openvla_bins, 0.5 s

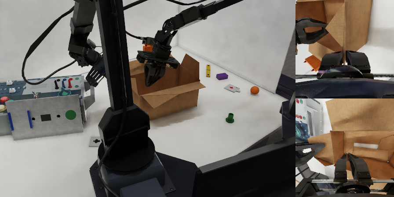R 6 -58 917, -35 82 44, 84 7 53, 0. L -90 -76 897, 51 31 80, -68 71 17, 2. Camera 586, 0 -83 -56

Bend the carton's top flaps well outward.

128 171 141 128 128 129 0 128 128 128 128 128 128 0
